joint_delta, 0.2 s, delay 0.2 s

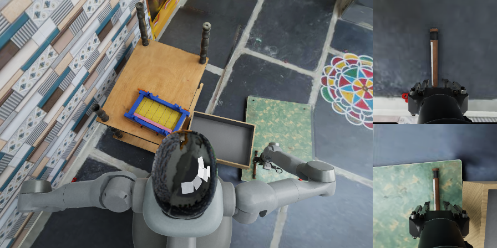R joints -4 23 -84 78 -67 26 -15, 296 -468 52, 0 1 -100, 13 99 1, 38. L joints 98 -16 18 -66 24 5 -2, -35 693 24, 6 25 -97, -97 25 1, 38. Camera -41 0 1533, 36 2 -93, 9 -100 2

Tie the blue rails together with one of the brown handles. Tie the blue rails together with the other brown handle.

R488515497481502492508501 L483483499524514490507501
